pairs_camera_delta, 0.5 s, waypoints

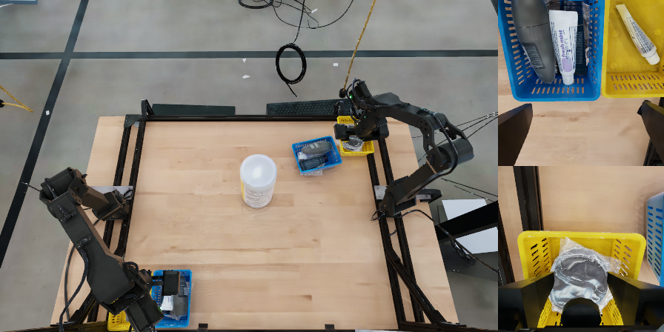R 386 -95 1102, 0 35 94, -100 3 -1, 65. L -263 313 803, -1 36 93, -100 2 -2, 79. Camera 1011, 0 -41 -91

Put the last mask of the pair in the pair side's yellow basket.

R: position x=+0 y=+0 z=+1 rotation rx=-0.2 ry=+0.0 rz=+0.0 grip=+15 | L: rotation rx=+0.1 ry=+0.0 rz=+0.0 grip=+1
